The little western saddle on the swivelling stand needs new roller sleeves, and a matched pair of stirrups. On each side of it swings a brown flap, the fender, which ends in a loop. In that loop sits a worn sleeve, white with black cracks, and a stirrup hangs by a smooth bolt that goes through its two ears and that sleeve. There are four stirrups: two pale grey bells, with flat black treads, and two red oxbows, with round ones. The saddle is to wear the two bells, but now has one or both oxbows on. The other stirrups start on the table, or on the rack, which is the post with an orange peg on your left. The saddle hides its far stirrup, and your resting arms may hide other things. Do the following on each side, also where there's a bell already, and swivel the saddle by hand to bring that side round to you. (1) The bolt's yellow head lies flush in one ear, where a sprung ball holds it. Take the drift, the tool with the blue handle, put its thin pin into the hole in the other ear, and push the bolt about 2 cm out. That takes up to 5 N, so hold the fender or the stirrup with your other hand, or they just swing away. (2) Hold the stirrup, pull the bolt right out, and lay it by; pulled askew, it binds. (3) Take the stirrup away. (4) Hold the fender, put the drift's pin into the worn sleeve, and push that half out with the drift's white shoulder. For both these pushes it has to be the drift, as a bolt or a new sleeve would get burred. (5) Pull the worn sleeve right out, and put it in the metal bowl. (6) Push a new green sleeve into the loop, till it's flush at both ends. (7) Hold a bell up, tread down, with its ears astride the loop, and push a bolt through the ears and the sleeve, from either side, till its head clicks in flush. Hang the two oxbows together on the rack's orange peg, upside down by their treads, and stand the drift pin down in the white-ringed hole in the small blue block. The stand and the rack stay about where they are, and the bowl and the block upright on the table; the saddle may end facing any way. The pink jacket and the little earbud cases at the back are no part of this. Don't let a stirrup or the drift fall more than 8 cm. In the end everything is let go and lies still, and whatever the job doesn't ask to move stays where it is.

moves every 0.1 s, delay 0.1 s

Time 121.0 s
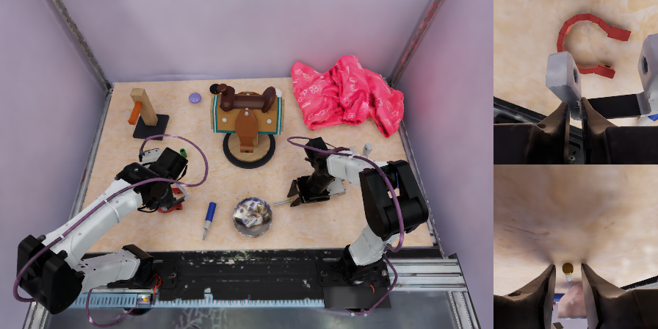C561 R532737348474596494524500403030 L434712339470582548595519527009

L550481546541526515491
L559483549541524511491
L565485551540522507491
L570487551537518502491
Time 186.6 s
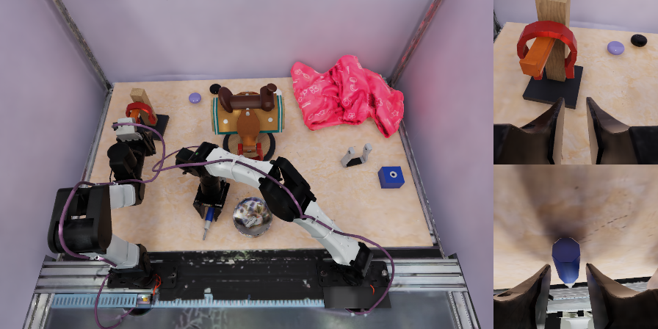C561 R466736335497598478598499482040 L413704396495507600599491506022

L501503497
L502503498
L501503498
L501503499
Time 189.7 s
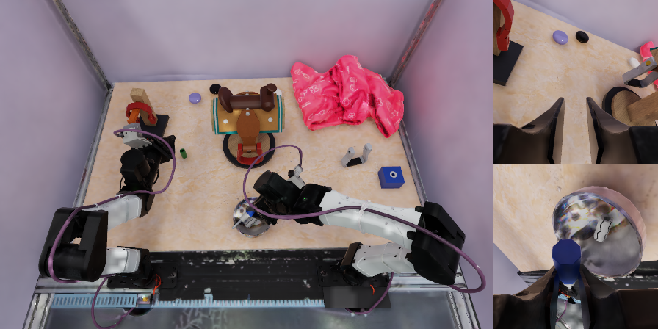C561 R504712336459578548555563445022 L439700386511510599581442497022

R542474573529530523490 L561513473480496446500
R542474572529526522490 L560512474480494447500
R542473570529523520490 L559511474479493447500
R541472570529520518490 L559512475478492448500
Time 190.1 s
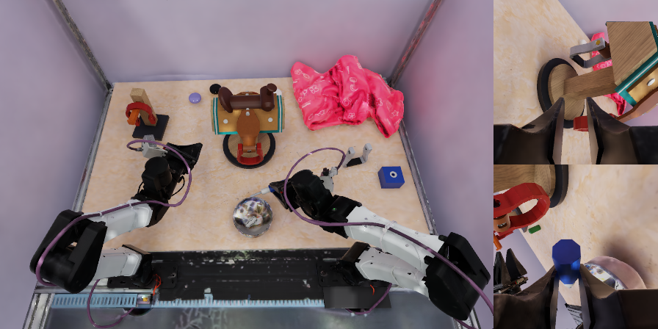C561 R521713354468558575526581448022 L462699377522516596542410505022

R539469569530516517490 L558514476476491449500
R527469565528512515490 L536514487481491464500
R517470561527509514490 L515507499488490477500
R492467545523503511490 L498499509494490488500
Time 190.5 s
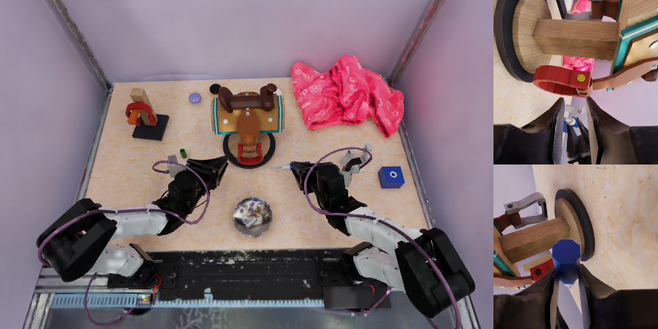C561 R535714372480543588508590457022 L478703368530524592506403523022

R476466532520500509490 L495498511497492494500
R477464521517499507490 L498499509498495497500
R482464517515500506490 L499500508498496498500
R491467517513502506490 L499501506498497499500
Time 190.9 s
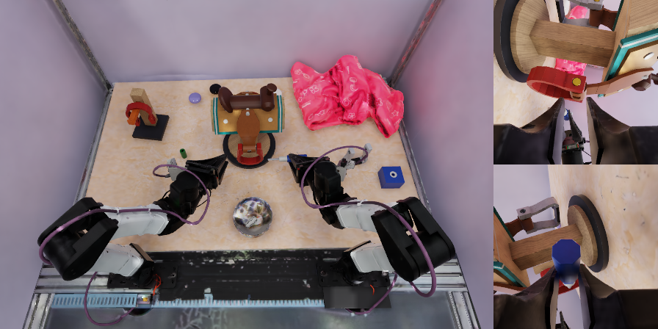C561 R532714376477536590505593464022 L477702370527524593500403525022

R494470517511502505490 L499504504498498501500
R493473516510501505490 L498505502
R493475515509501504490 L499504501
R494477513508501504490 L499502500
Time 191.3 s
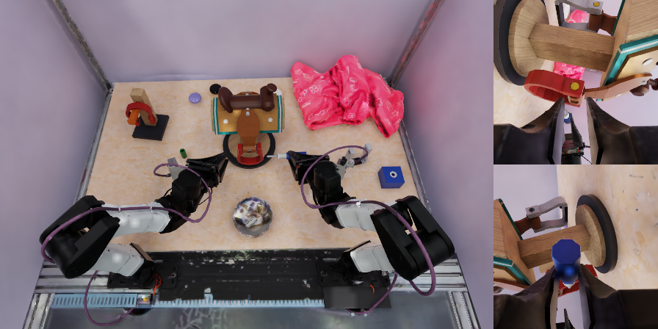C561 R531711378478531592503595469022 L477703371525525594499404526022

R495482508506501503490
R497489504504500502490
R499496501
hold
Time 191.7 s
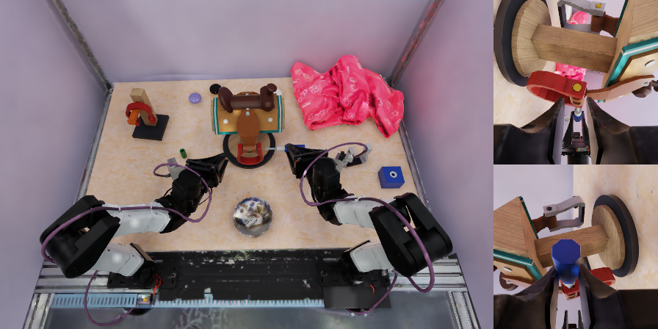C561 R529706380477525594501597474022 L477703371524525594499404527022

hold
R501502500
R500502500
R500502500
R500502500
R500502500
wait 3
L505501506
L509503513500499499500
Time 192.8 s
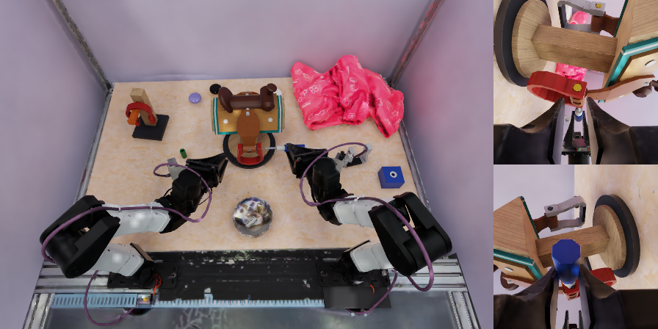C561 R529706380477525594501597474022 L477703371524526594499404526022

L513505519
L515505522501498498500
L514501520502498497500
L514498519502498496500
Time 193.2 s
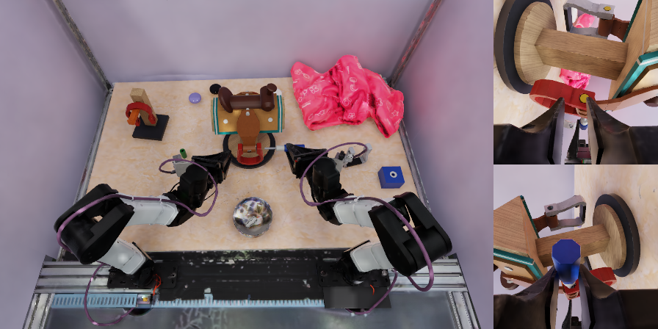C561 R529706380477525594501597474022 L480707376523528593501404529022

L512495513503498496500
L511494509503498496500
L507495504502498497500
L505495502502499497500
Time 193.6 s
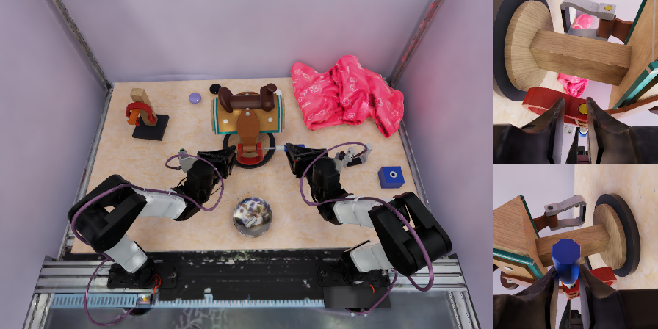C561 R529706380477525594501597474022 L483707380522527594500404528022

L504495501501499497500
L504496500501499497500
L504496500501499497500
L504497500501499497500
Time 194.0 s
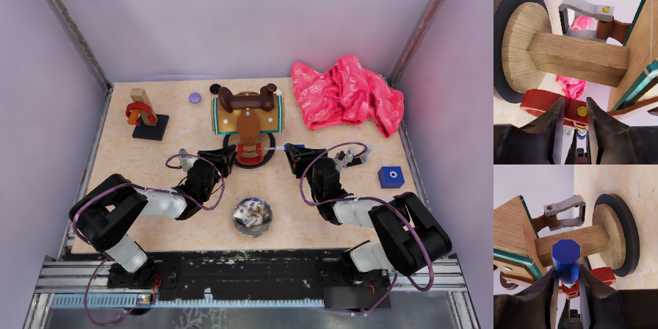C561 R529706380477525594501597474022 L483707381521526594500404527022

L504497499
L504498499
L502498499
hold
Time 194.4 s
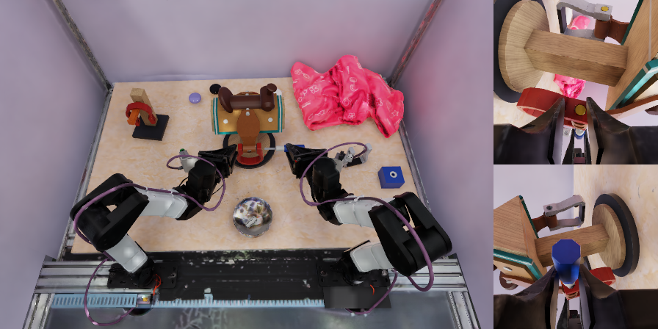C561 R529706380477525594501597474022 L484706380521525594498404526022

hold
hold
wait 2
R496501503500499499490 L502501499
R492502507500498498490 L503500499
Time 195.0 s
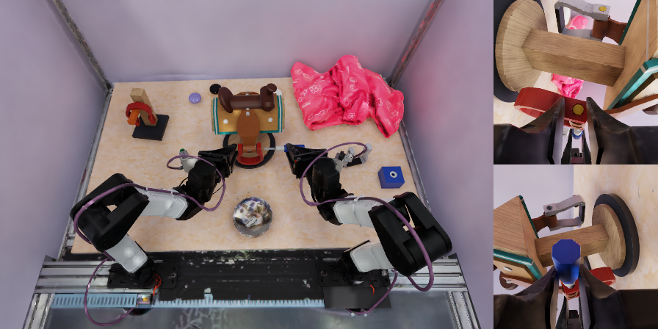C561 R529706380477526594501597474022 L484706380521525594497404526022

R493501506 L504500499
R495500503 L503500499500501500500
R497498499
R498498499 L500502499
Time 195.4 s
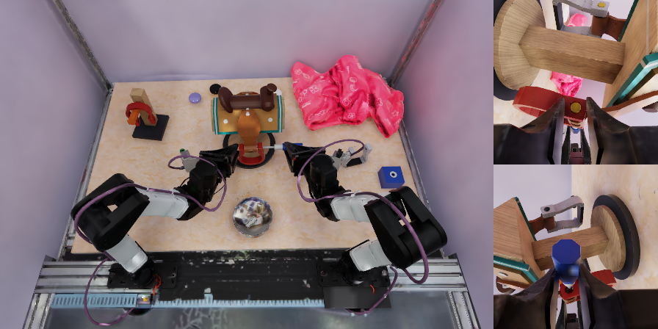C561 R528707382477527593502596473022 L485705380522524594497403526022

R498498499
R498498499
R498498499
R498498499
R498498499
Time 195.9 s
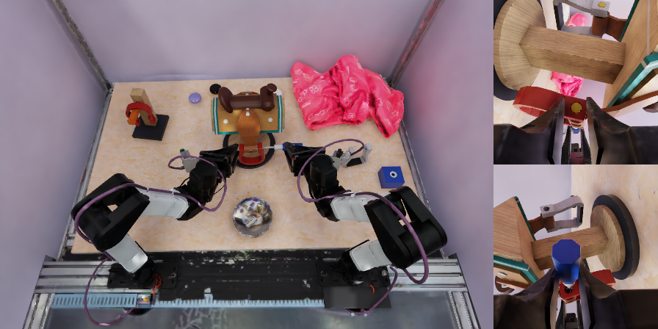C561 R528707382476527593503596473022 L485705380522525594497403526022

R499498500
R500498500
R500498500
R500498500
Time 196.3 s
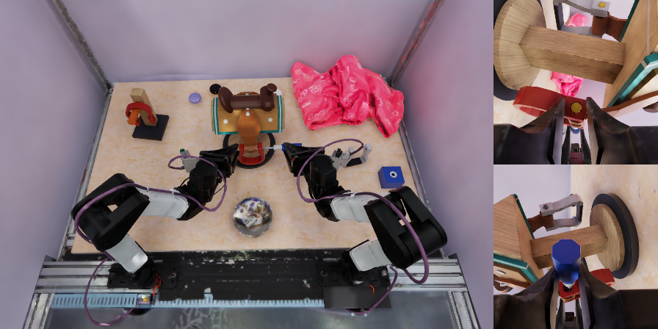C561 R527707382476527593503596473022 L485705380522525594497403526022

R500498500
R500498500
hold
hold
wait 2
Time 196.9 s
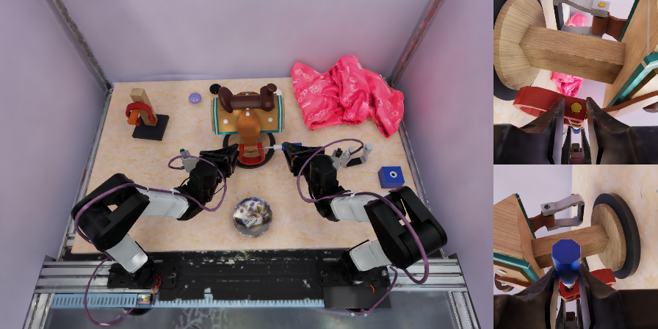C561 R527707382476526593503597474022 L485705380522525594497403526022

hold
R502498500500500499490
R503495500500500497490
R503496499500500497490
R503497500
R503501500
R502503501
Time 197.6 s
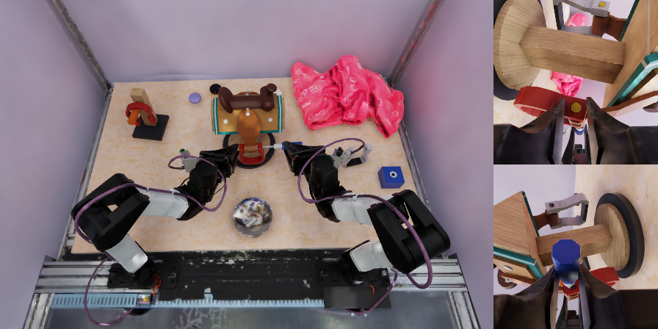C561 R527705381476525594504597476022 L485705380522525594497403526022

R502502501
R502502501
R502502501
R502501501
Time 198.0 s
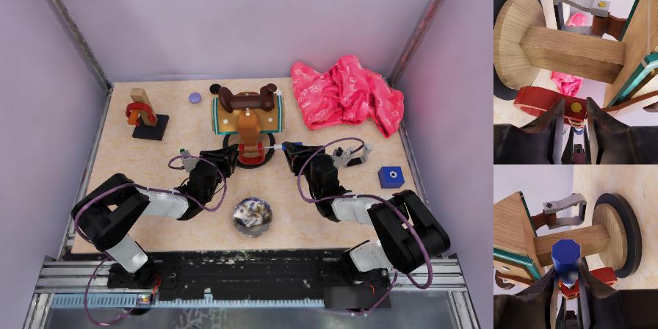C561 R527705381476526593505597475022 L485705380522525594497403526022

hold
hold
hold
hold
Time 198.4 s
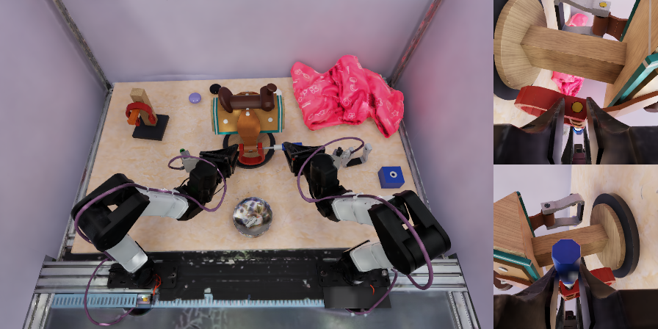C561 R527706381476527593506596474022 L485705380522525594497403526022

hold
R498499500
R495499500
R493499500
R492500501
R493502500
R495503500
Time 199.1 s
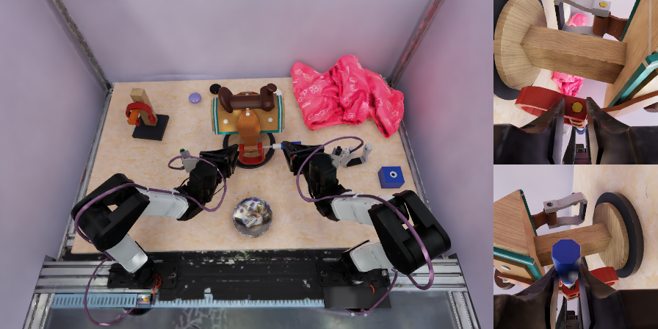C561 R526705381476526593506597475022 L485705380522525594497403526022

R497503501
R498503501
R495503499 L503500498500502500500
R492503497 L506500496499503500500
